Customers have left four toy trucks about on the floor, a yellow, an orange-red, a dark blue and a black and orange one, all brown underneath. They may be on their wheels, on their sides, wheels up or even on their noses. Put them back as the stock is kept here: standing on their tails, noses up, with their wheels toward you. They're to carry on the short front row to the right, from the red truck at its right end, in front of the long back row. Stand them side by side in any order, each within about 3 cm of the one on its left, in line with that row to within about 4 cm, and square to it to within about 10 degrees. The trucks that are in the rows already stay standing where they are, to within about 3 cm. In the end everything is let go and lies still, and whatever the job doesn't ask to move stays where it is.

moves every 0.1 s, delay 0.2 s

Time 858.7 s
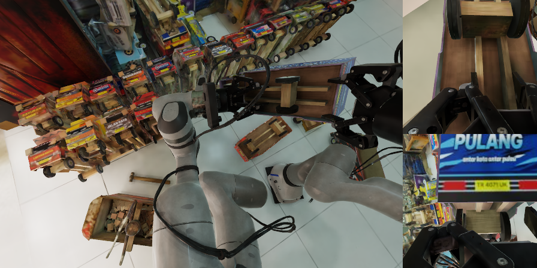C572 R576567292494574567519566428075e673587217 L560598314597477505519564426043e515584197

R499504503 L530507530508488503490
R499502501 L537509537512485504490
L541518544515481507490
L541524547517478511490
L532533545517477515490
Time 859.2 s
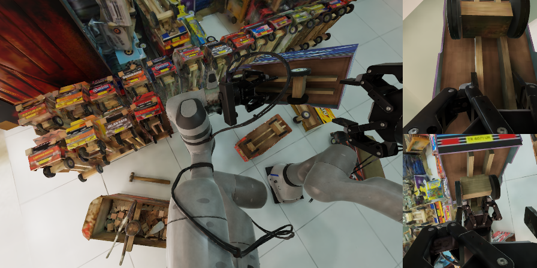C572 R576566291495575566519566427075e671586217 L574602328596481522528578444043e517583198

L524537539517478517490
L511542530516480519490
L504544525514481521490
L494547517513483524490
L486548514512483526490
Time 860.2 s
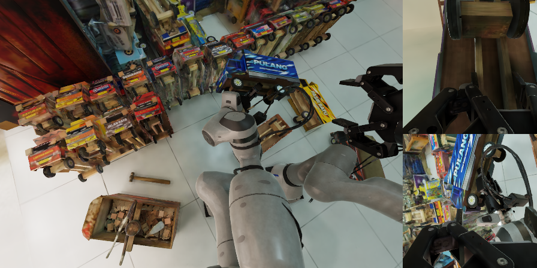C572 R576566291495575566520565427075e671586217 L571649350561524576468595495043e530578201

L464533492502491524490
L465530491501493522490e477496508
L463531489499494522490
L456531488497494524490
L448530487496492526490
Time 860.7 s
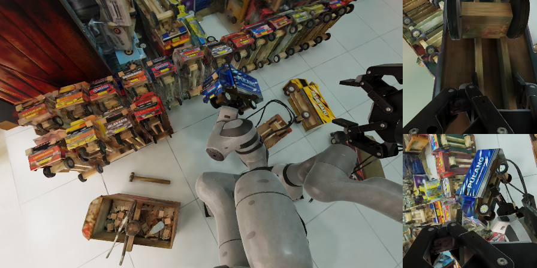C572 R576566291495575566520565427075e671586217 L552668345533544583432572489043e535577202

L443528484494491527490
L441527482493492527490
L437522481489492526490
L435518481487492525490
L442511484487493521490
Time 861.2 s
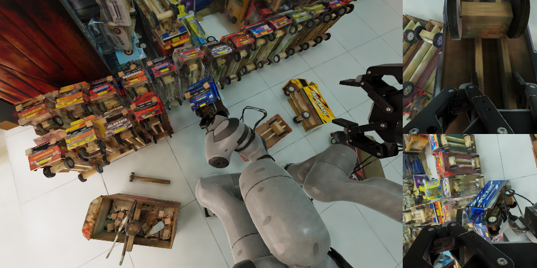C572 R576566291495575566520565427075e671586217 L522683335497561579410532471043e546573210

L450507487489493516490e531494537
L465503490491496511490
L475501493493497507490
L489500498496499503490
L495500498
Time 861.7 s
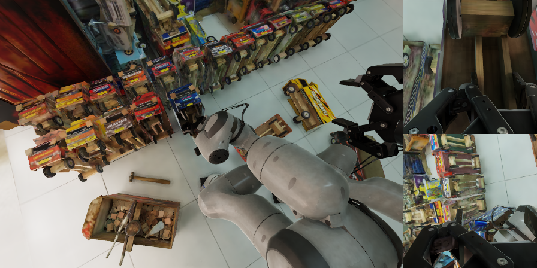C572 R576566291495575566520565427075e671586217 L500686329472570565409503458043e559570224

hold
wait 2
L497501501
L495502503
L494504505
L493504505
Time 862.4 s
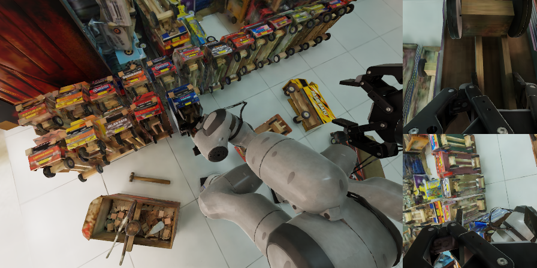C572 R576566291495575566520565427075e671586217 L498687329471571564409501458043e559570227

L495503504
L495503504
L495504504
L493504505
L493504505
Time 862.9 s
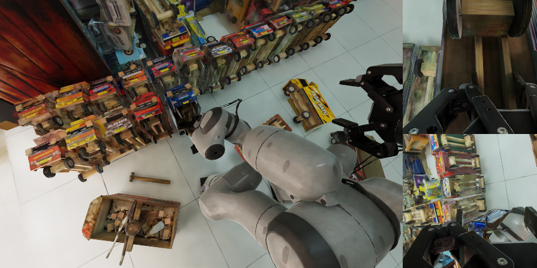C572 R576566291495575566520565427075e671586217 L496688331471571564409501458043e559568232

L495503504
L497505502
L499506501
L499506500
L500508499
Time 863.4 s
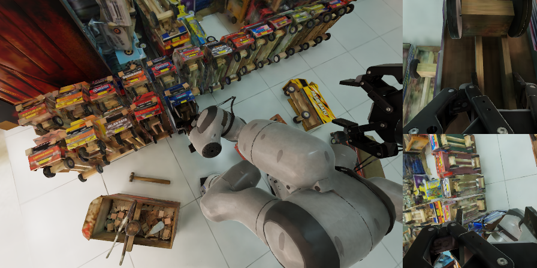C572 R576566291495575566520565427075e671586217 L494690333471571564409501458043e558568236

L500500500
L500500500
hold
hold
hold
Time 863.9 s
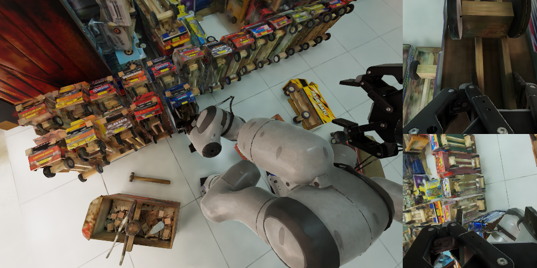C572 R576566291495575566520565427075e671586217 L494691333471571564409501458043e558568237

L499500499500500500532
L499500499500500500532
L500500499500500500532
L501501499500500500525
L504494493500500500516
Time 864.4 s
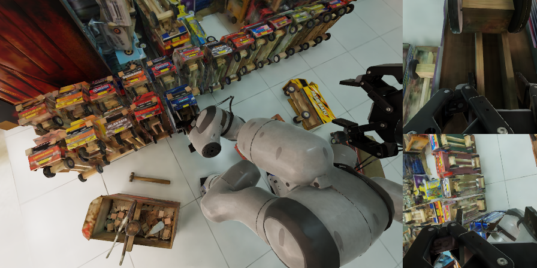C572 R576566291495575566520565427075e671586217 L494690333471571564409501458059e558568235

L507487487500500500507
L510478479
L512475476
R499501501 L514479479
R499503502 L516483483501498500500
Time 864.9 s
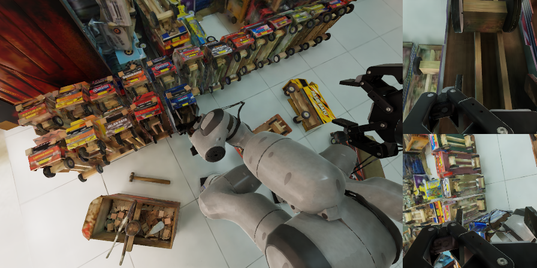C572 R576566291495575566520565427075e671586217 L497683326470571564409501458076e557572220

R500507504500501500500 L519475481502496500500
R500510505 L521463478504495499500
R500515508500502500500 L518445483509495496500
R500519510 L509437491513495493500
R500524513 L490435505515495492500
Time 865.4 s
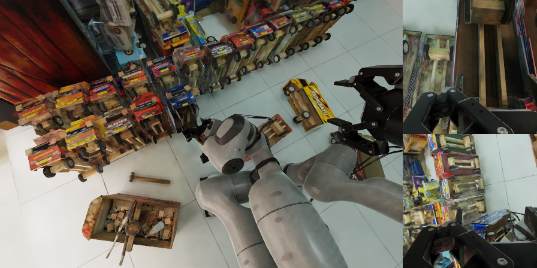C572 R576570293496575566519565427075e672587217 L506666317468567568412507452076e548584194

R500527513500501499500 L483438514516496491500
R501536514499501498500 L475444525516497489500
R501542516499500497500 L473446529517498488500
R503554517497497495500 L474457531515500489500
R505563515496496493500 L477464531514500490500
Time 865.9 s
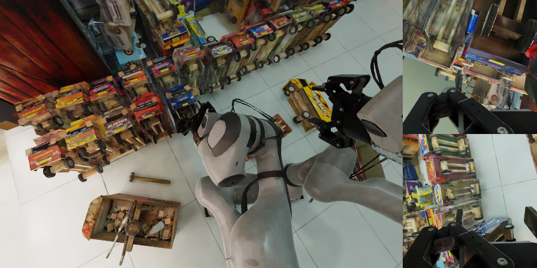C572 R576587300499577564520563425075e676589216 L497633325473548584420538453076e537594183

R506567512494495491500 L484476525510500491500
R506566510494493490500 L488483520507500493500
R508565506492493489500 L494490516505501494500
R509566503492492488500 L494492514504501495500
R511565501492492487500 L496496510503500497500
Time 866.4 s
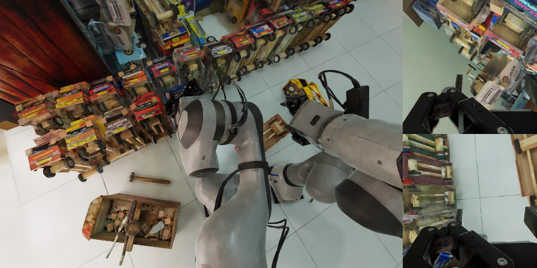C572 R580621305507583555538549421075e681591218 L490620338480535591427557462076e528590187

R510565501492493486500 L498496509502500497500
R513565501491494485500 L500499507502500497500
R513564500491494485500 L499499507
R515563501492497485500 L500499506501501498500
R517563501493499485500 L500500506e493499503
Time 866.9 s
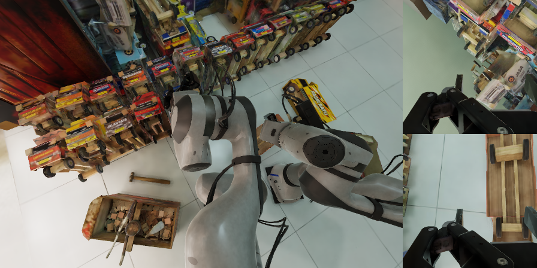C572 R587656305524587543558523421075e678586224 L489618341482532593430563465076e524589189

R516555504495501487500 L500500504501501498500
R514546506496503489500 L501501503
R510530506498503492500
R506522504499503495500 L500500501
R502508503
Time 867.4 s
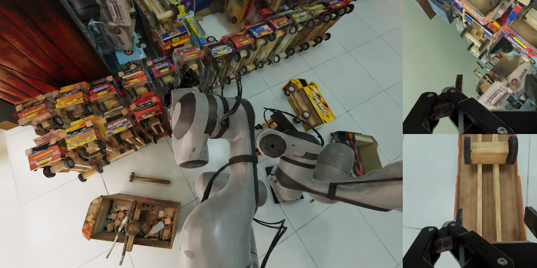C572 R596682306543584532558501419075e665575231 L489618343484531594431565467076e522589189

R501501502
R499498501
R499498501
hold
hold
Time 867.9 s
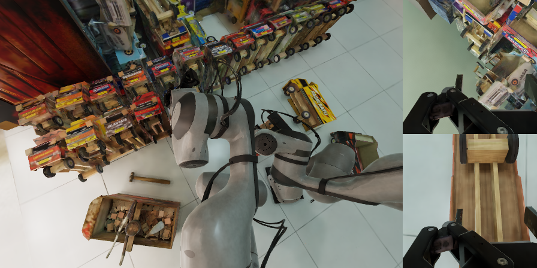C572 R597685306545584532557501418075e660572234 L489618344484531594431565467076e522589190

hold
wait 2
R507516504499500499500
R513532507498500499500
R516540510
R514533512
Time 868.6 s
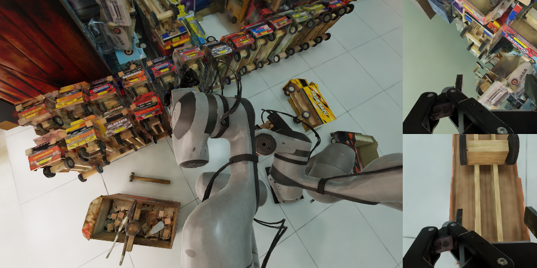C572 R599690308546583531557499418075e658571235 L489618344484531594431564466076e522588190

R510520509
R508516506
R504510503
R502507503
R501504502499500500460
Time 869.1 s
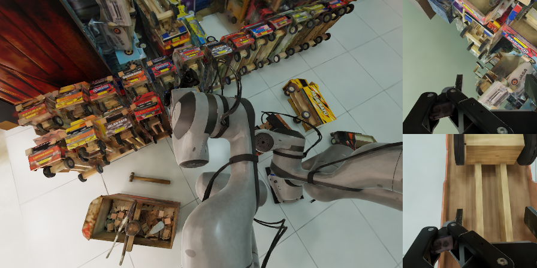C572 R605701311546583531557499418075e650569238 L489618344484531594431564466076e522588190

R500503501499500500460
R500501500500500501460
R499500500500499501460e504500504
R500500500500500500460e504500504
R500501500500500500460
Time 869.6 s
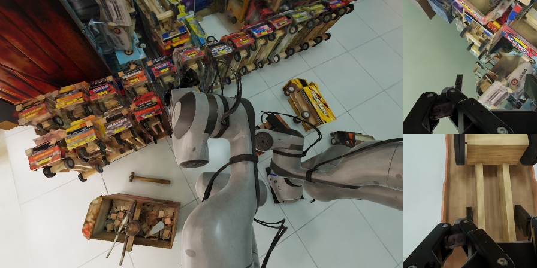C572 R605702312546584531558499418044e649568239 L489618344484531594431564466076e522588190

R500494500500500500460
R500487500500500500460
R500473500
R500465499
R500462498
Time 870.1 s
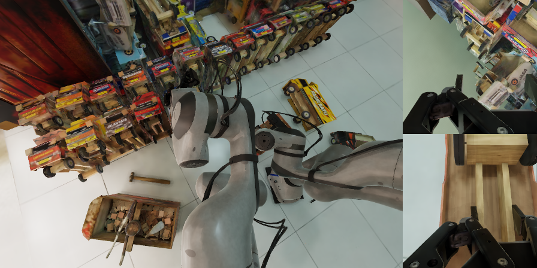C572 R605698312546583531557499418043e653570237 L489618344484531594431564466076e522588190

R500464498
R500479499
R500492499
hold
hold
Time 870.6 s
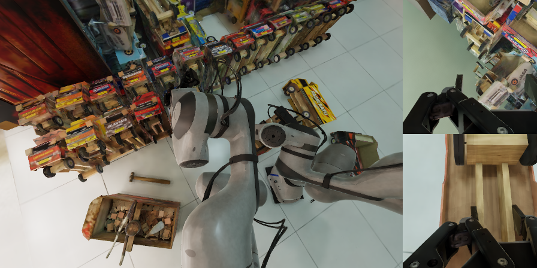C572 R605685312546583531557499418043e664575231 L489618344484531594431564466076e522588190

R498498501
R499498501
R499499500
hold
hold
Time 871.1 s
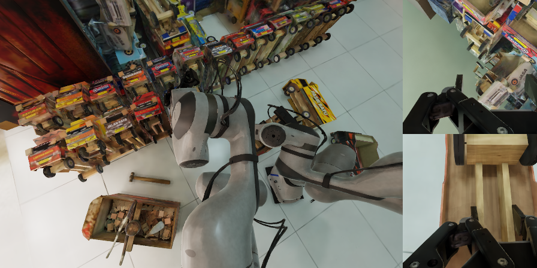C572 R605685312546584530557499418043e664575231 L489618344484531594431564466076e522588190

hold
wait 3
R493501508503503501490
R487503515506506501490
R476505526511509502490
R472505532515512503490
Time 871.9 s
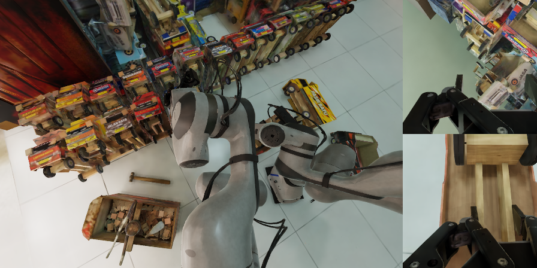C572 R603685314546583532554503416043e659573234 L489618344484531594431564466076e522588190

R467502535518514507490
R467499535520515509490
R467495532521514513490
R469494528521514514490
R471492524520513517490
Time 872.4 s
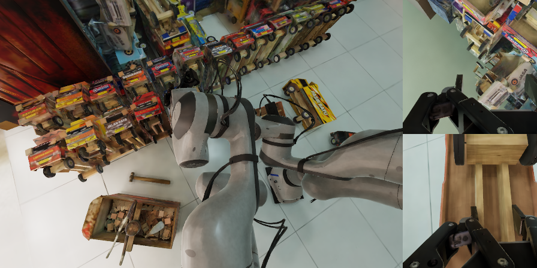C572 R586685331545577546527537411043e639566244 L489618344484531594431564466076e522588190

R472491522520512519490
R473491518519511522490
R475490516518511523490
R475490513515510524490
R475490511514509525490
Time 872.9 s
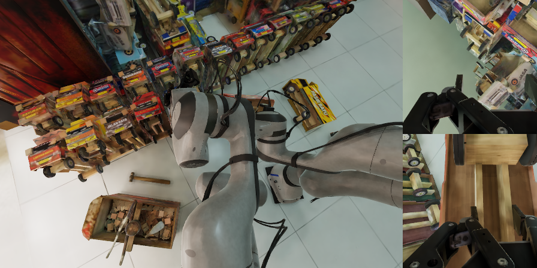C572 R572681342530571563487569428043e633566246 L489618344484531594431564466076e522588190

R477492507512508525490
R479494505511507525490
R479496504509506525490
R479497504507505524490
R480500502505505523490
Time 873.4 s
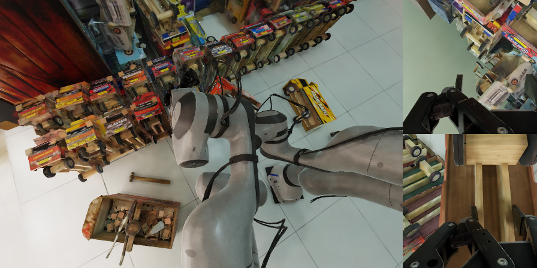C572 R559677346509566574445565448043e631567244 L489618344484531594431564466076e522588190

R480501501503504522490
R480504500502503521490
R480506500500502520490
R480508500499502518490
R480508500499502518490
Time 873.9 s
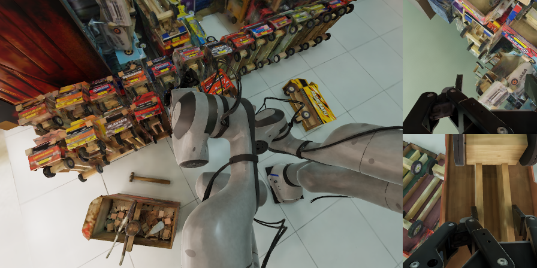C572 R548677346489562578419540457043e628567246 L489618344484531594431564466076e522588190

R479510500498502517490
R479512499497501517490
R480512499495501515490
R482511500496500513490
R487509500497500509490
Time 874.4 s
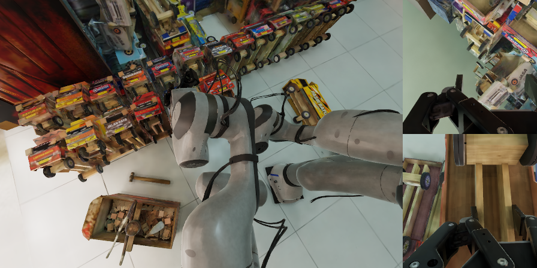C572 R538683346474560575410511459043e624566256 L489618344484531594431564466076e522588190

R491508500498500507490
R496504499499500503490
R499501498
hold
hold
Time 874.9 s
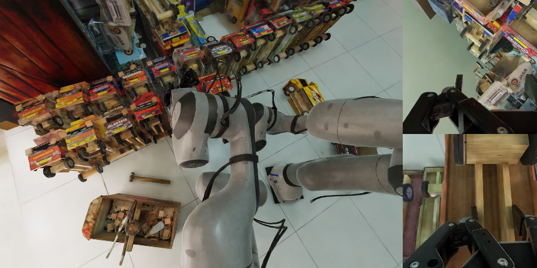C572 R533686346467560573409501459043e622566264 L489618344484531594431564466076e522588190

hold
hold
hold
hold
hold
hold
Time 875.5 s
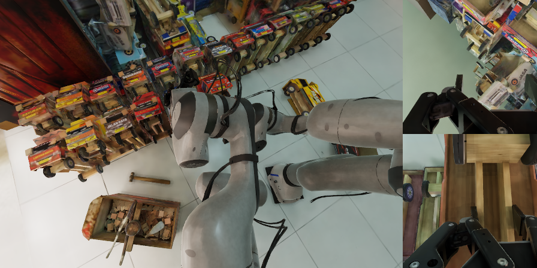C572 R534686346467560573409501459043e622566263 L489618344484531594431564466076e522588190

hold
R498501502
R496502503
R494504505
R493505505
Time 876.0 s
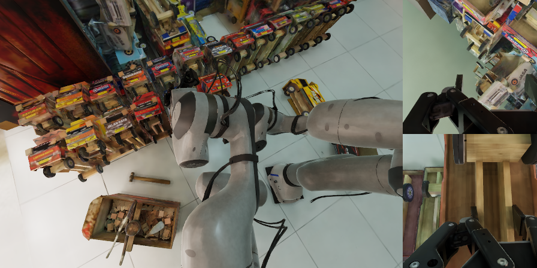C572 R533686346468560573409501459043e622566264 L489618344484531594431564466076e522588190

R494504505
R493503504
R493504504
R493505505
R493505505
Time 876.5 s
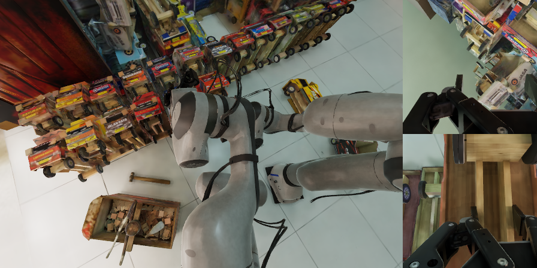C572 R531687348468560573409501459043e621567268 L489618344484531594431564466076e522588190

R494504504
R497507502
R499509501
R500509500
R499510499
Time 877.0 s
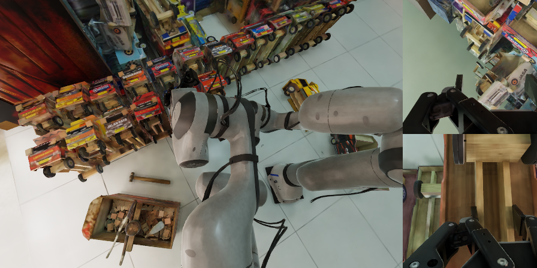C572 R529689350468560574409501459043e620568272 L489618344484531594431564466076e522588190

R499510499
R499508500
R499508500
R500500500
hold
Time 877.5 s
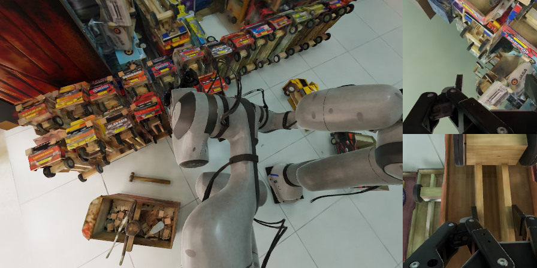C572 R529691350468559574409501459043e619568275 L489618344484531594431564466076e522588190

hold
hold
hold
hold
R500501500501500500532
R500500499501500500532
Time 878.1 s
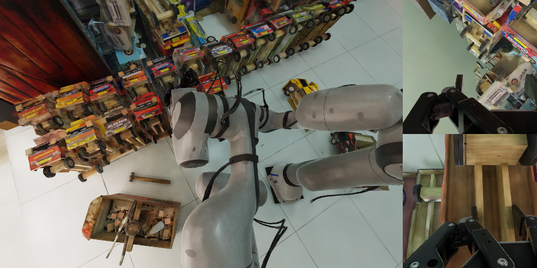C572 R529691350468560573409501459043e619568274 L489618344484531594431564466076e522588190

R500500499501500500532
R500501499500500500524
R504495492500500500516
R507489485500500500508
R511481476
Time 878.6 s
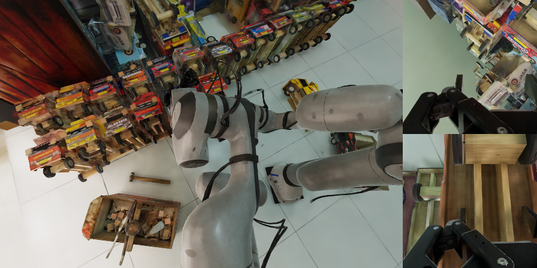C572 R529691350468559574409502459075e620568271 L489618344484531594431564466076e522588190

R512478473
R526492489498509502474
R539506506496518505474
R554517516494526506477
R559515516494529507487
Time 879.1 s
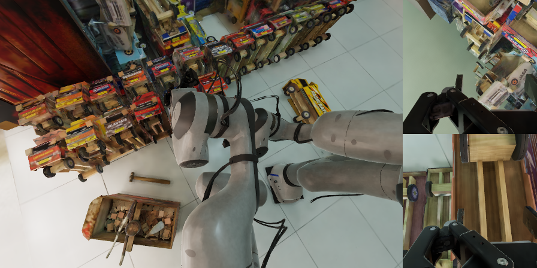C572 R540685343475560576404496471063e625566255 L489618344484531594431564466076e522588190

R564510513495530507500
R566508511496530507500
R567506508496531506500
R567505506497531505500
R567503503497531505500
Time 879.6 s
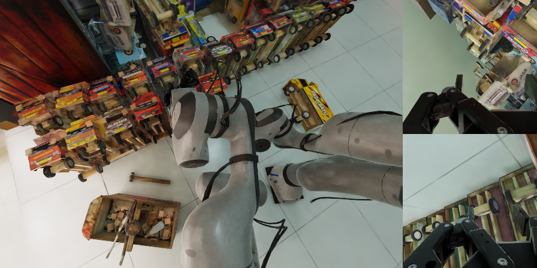C572 R573691351509566575405482527050e627566251 L489618344484531594431564466076e522588190

R569502501497531505500
R568500498497531506500
R568499496497530505500
R567499492498530505500
R567498490498531506500
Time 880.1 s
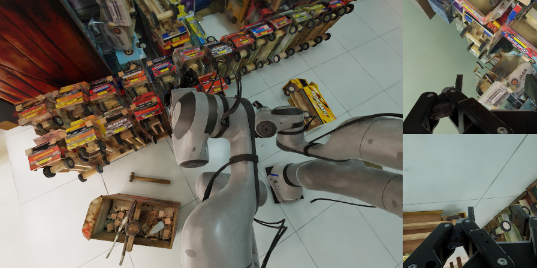C572 R609692351540572557438476574050e631567244 L489618344484531594431564466076e522588190

R565497486498530506500
R565496484498530507500
R564496480498530507500
R563495478498530507500
R560494475499530507500
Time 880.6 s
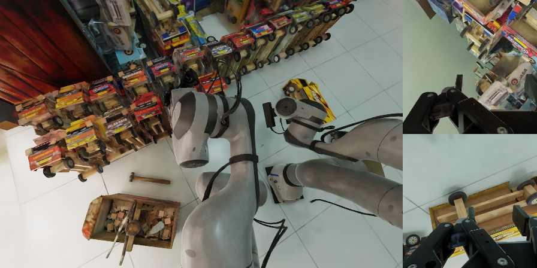C572 R644691344556579527492473596050e634568236 L489618344484531594431564466076e522588190

R558494474499530508500
R556494471500530509500
R555494470500530509500
R552493468500529510500
R550493466501529510500
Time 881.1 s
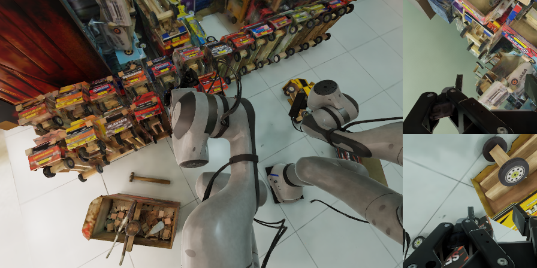C572 R675688330550587496550475583050e633570231 L489618344484531594431564466076e522588190

R548492465502529511500
R546492463503529511500
R543492462504528511500
R542492461504528511500
R540492460505528512500
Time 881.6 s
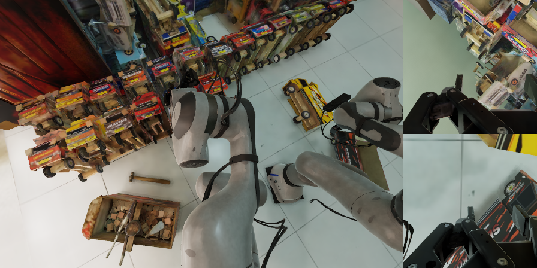C572 R700683311525595480589485542050e630571230 L489618344484531594431564466076e522588190

R541490460507528512500
R536491464508524510500
R530492468508520508500
R519495479506513506500
R514496485504508504500
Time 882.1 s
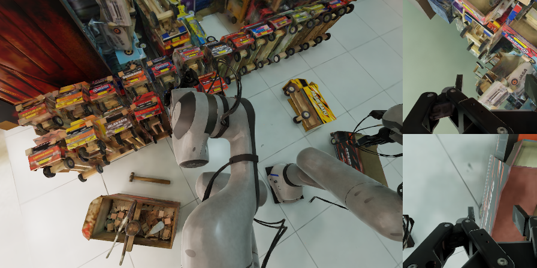C572 R720679291500599488600500494050e631570232 L489618344484531594431564466076e522588190

R505499495502504502500
hold
R498501501
R498501501
R498501501
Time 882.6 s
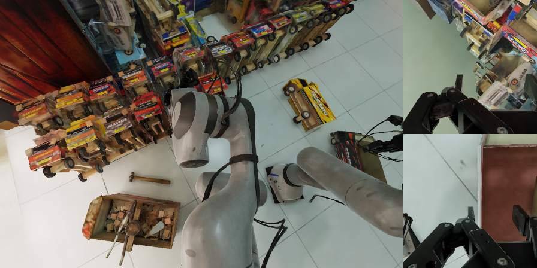C572 R723678287496600492599503487050e631570232 L489618344484531594431564466076e522588190

hold
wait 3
R495521499500498499500
R490543498501497497500
R493551497501498497500
R499540496
